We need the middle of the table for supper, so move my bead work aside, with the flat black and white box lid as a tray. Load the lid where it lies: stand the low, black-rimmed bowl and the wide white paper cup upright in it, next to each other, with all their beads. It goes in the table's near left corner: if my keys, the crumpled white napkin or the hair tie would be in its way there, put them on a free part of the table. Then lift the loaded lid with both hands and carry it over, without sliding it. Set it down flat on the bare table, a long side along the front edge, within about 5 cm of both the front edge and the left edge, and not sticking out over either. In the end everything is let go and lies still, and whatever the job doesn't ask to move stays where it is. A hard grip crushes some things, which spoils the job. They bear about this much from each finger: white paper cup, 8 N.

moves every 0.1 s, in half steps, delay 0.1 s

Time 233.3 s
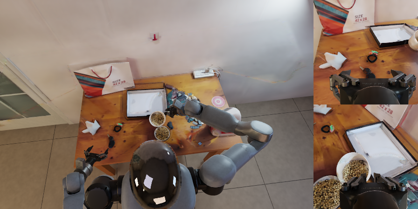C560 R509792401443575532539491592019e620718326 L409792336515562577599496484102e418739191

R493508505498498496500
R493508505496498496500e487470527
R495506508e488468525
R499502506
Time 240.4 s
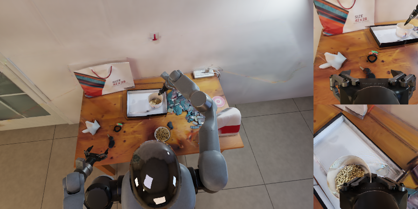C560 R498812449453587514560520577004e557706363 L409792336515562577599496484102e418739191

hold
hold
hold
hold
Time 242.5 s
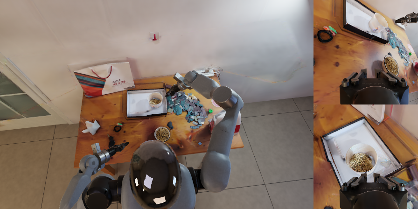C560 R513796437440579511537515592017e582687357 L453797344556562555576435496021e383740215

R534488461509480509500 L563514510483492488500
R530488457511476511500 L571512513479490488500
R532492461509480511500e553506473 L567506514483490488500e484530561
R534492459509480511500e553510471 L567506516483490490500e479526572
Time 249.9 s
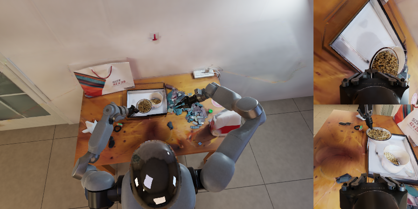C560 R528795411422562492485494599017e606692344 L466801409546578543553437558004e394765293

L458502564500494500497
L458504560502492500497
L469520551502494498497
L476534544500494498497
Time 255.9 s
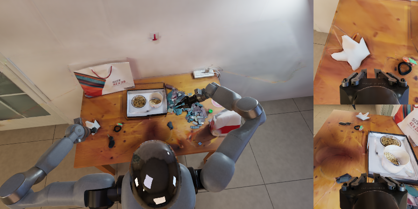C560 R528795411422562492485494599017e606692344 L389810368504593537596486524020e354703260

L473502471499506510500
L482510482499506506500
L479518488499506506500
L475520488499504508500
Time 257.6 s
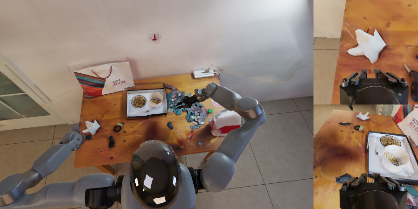C560 R528795411422562492485494599017e606692344 L377817360495593537599499514020e354696258

L498500500500500500540
L498500500500500500540
L498500500500500500531
L500500500500500500520
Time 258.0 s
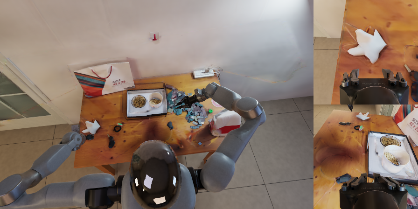C560 R528795411422562492485494599017e606692344 L377817360495593537599499514065e354696258

L498500500500500500510
hold
hold
hold
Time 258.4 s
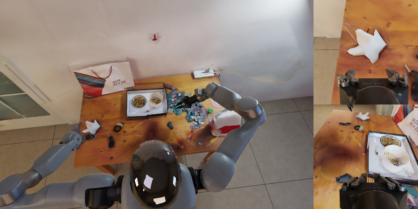C560 R528795411422562492485494599017e606692344 L377817360495593537599499514079e354697258

hold
L495516506
L491532511
L495544516
L495544516
L496544518
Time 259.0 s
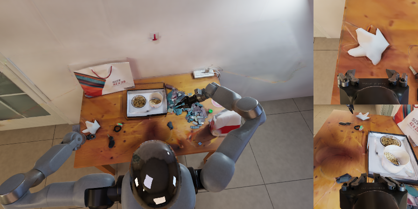C560 R528795411422562492485494599017e606692344 L375823362495593537599500514079e354702260

L496542518
L497526530
L496508542
L492496562
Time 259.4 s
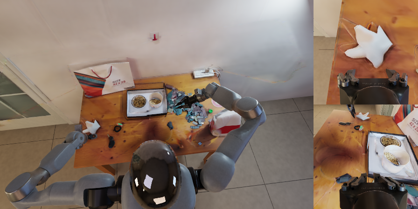C560 R528795411422562492485494599017e606692344 L375830368496593536599499514079e356713263

L489496573
L491498553
L491498553
L490500561e504500561
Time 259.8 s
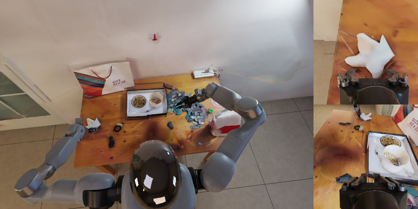C560 R528795411422562492485494599017e606692344 L372830378495593536599500514079e357720269

L497496552e503492551
L490498545
L493502548
L497500552e507492553
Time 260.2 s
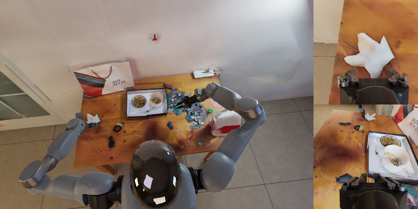C560 R528795411422562492485494599017e606692344 L372830389496593537599499514079e358720278

L493498528e503484534
L494498524
L500500526
L501500528
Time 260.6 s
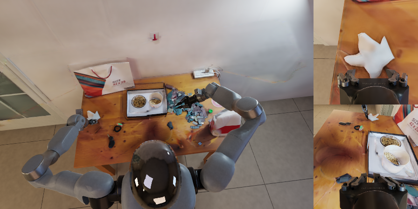C560 R528795411422562492485494599017e606692344 L370829394495593537599499514079e359719284

L500498522
L498498518e502486524
L500498516e502484524
L500500516
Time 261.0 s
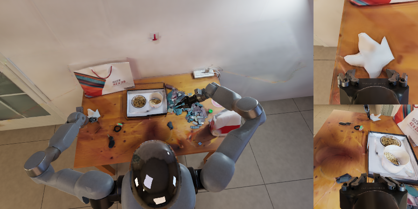C560 R528795411422562492485494599017e606692344 L370829398495593537599500514079e360719288

L502500516
L502498516
L501498510e502484518
L501498506e501484514
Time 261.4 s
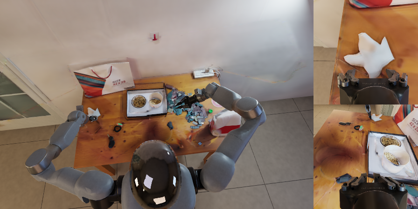C560 R528795411422562492485494599017e606692344 L370830400495593537599499514079e361718290

L502498504
hold
L504500502
L504500502
L504498502
L504498502
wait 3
L508472483
L514446463
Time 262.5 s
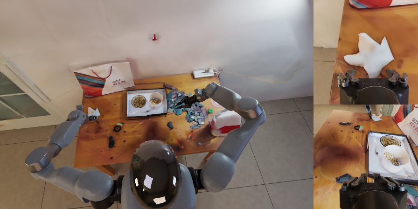C560 R528795411422562492485494599018e606692344 L370829400495593537599499514079e360716291

L534444459498504500500
L558460463496506500500
L571466467496508498500
L543476474
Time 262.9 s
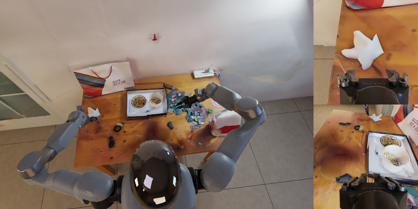C560 R528795411422562492485494599018e606692344 L379818392496593535599499512079e357711284

L543484474498504500500
L555486469496504500500
L571482469496506500500
L552486479
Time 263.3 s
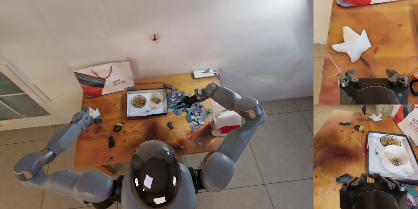C560 R528795411422562492485494599018e606692344 L387816387497594534599500511079e357709283

L552486479498506500500
L557484475e498486502
L571482473498506498500e499486506
L550490477498506500500
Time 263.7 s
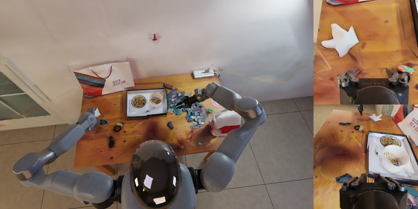C560 R528795411422562492485494599018e606692344 L400812382498595532600499507079e357707283

L550490479498506500500
L561490476
L567488476496506500500
L554490479496506500500
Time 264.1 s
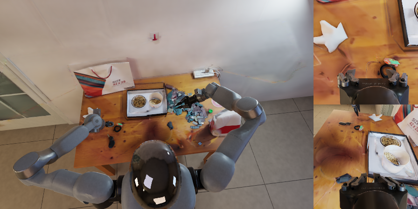C560 R528795411422562492485494599018e606692344 L410810377499595530600500505079e357707285

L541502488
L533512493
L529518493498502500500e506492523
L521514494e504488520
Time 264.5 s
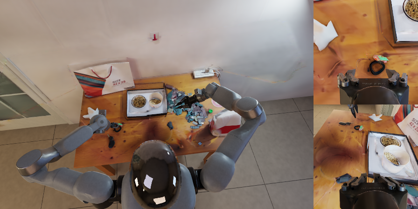C560 R528795411422562492485494599018e606692344 L417812375499596529600500503079e358708288

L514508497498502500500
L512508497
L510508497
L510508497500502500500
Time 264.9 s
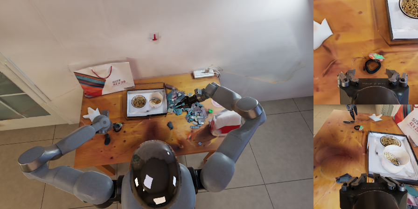C560 R528795411422562492485494599018e606692344 L420813375500596529600499502079e359707291

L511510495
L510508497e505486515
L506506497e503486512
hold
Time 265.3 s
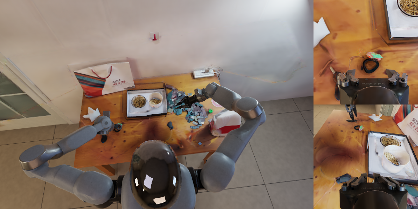C560 R528795411422562492485494599018e606692344 L422814375500596529600499502079e359706293

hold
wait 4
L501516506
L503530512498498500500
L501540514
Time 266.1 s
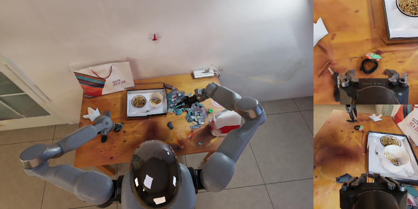C560 R528795411422562492485494599018e606692344 L423817376501596529600499501079e360706295

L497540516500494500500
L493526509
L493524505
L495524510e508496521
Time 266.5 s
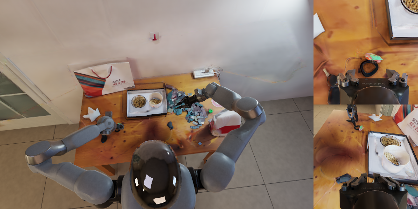C560 R528795411422562492485494599018e606692344 L423822378500596529600499504079e362708298

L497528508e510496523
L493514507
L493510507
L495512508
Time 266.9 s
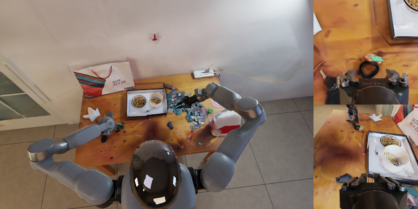C560 R528795411422562492485494599018e606692344 L423826379500596529600499504079e363708301

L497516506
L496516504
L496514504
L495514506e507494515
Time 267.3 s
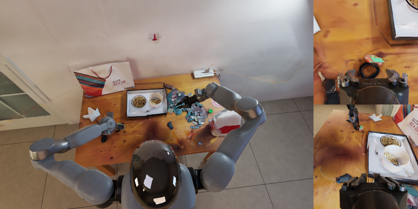C560 R528795411422562492485494599018e606692344 L423828380500596529600499504079e364708302

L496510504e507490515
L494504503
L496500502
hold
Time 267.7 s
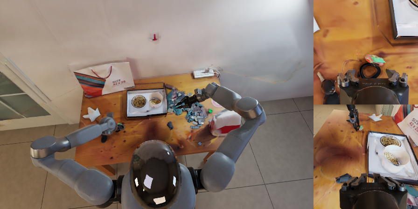C560 R528795411422562492485494599018e606692344 L423830380500596529600499504079e364708304

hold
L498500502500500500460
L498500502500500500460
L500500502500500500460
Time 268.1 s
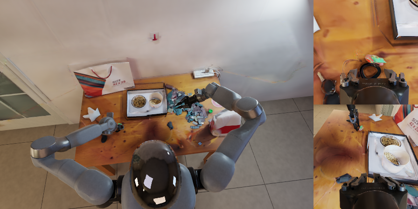C560 R528795411422562492485494599018e606692344 L423830381500596529600499504051e364708304

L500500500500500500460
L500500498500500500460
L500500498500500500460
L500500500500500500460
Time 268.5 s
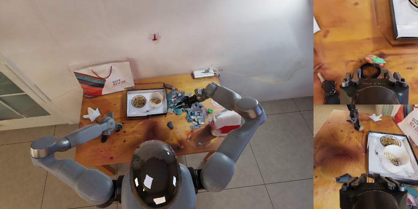C560 R528795411422562492485494599018e606692344 L423830381500596529600499504050e364707304

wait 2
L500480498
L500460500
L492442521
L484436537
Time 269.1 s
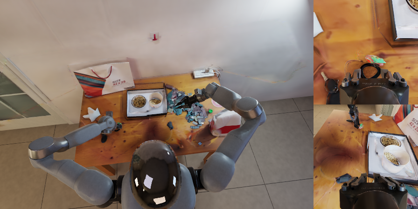C560 R528795411422562492485494599018e606692344 L422823381500596528600499504050e364706303

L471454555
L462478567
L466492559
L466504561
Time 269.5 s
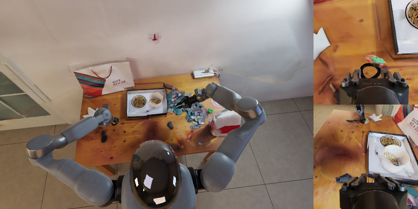C560 R528795411422562492485494599018e606692344 L417818392500596528600499504050e365703305

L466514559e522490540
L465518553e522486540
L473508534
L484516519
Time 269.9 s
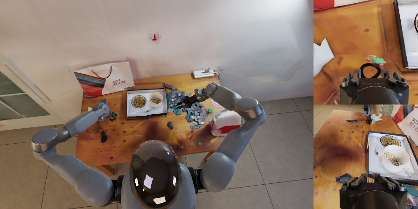C560 R528795411422562492485494599018e606692344 L412820401500596529600499504050e368702311

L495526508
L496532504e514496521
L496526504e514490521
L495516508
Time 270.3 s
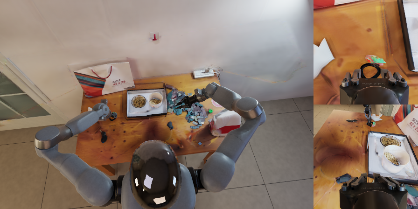C560 R528795411422562492485494599018e606692344 L412826402500596528600499504050e369702313

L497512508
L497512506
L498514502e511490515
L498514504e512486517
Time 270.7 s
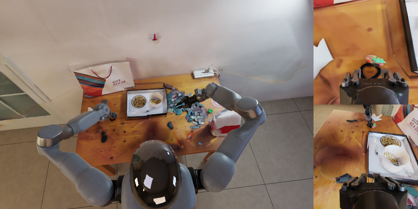C560 R528795411422562492485494599018e606692344 L411828402500596529600499504050e371702315

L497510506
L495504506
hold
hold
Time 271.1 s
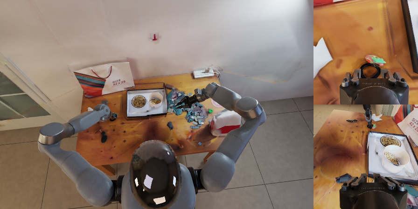C560 R528795411422562492485494599018e606692344 L411829403500596529600499504050e372700317

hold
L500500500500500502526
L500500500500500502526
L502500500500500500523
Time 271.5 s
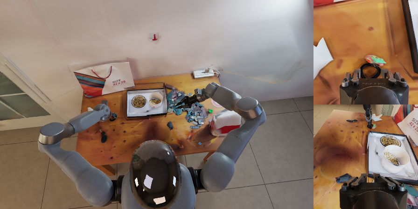C560 R528795411422562492485494599018e606692344 L411829403499596529600500504067e372700317

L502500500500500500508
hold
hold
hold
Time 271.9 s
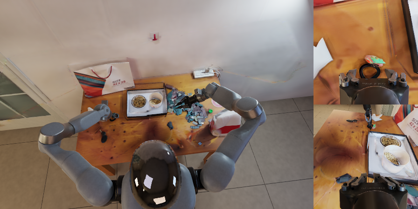C560 R528795411422562492485494599018e606692344 L411829403499596529600500504074e371699316

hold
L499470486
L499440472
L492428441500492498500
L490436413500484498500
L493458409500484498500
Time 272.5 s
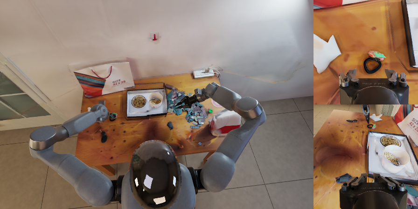C560 R528795411422562492485494599018e606692344 L408819395497596529600500509074e367696309

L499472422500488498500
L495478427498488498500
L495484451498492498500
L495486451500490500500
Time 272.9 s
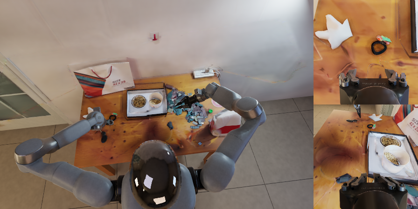C560 R528795411422562492485494599018e606692344 L406813380495596528598500519074e360694294

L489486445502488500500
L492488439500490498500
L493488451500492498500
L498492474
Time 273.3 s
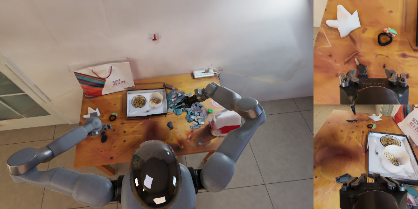C560 R528795411422562492485494599018e606692344 L404811370493596528596499527074e357695285

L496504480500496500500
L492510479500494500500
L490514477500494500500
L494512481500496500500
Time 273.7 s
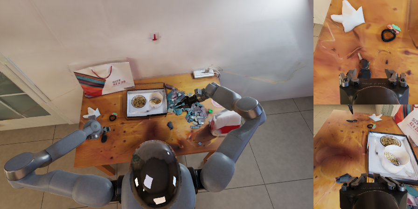C560 R528795411422562492485494599018e606692344 L403811366492596528595499530074e356695280

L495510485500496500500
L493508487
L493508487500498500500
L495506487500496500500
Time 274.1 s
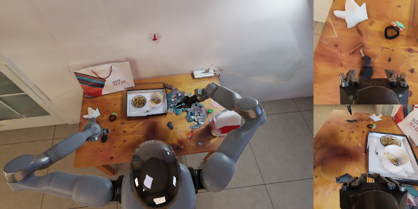C560 R528795411422562492485494599018e606692344 L402813364492596527595499533074e355696278

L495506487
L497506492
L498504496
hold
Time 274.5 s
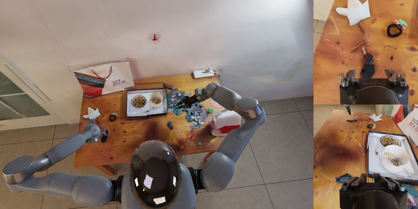C560 R528795411422562492485494599018e606692344 L401814362491596527594499534074e355696277

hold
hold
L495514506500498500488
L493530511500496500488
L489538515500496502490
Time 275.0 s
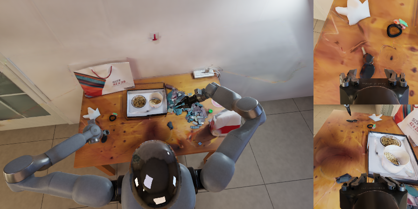C560 R528795411422562492485494599018e606692344 L401816363491596527594499535069e355696279

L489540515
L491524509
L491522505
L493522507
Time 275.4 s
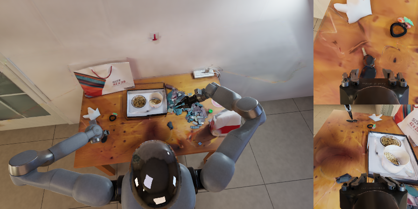C560 R528795411422562492485494599018e606692344 L400822365490596527593499536063e356697284

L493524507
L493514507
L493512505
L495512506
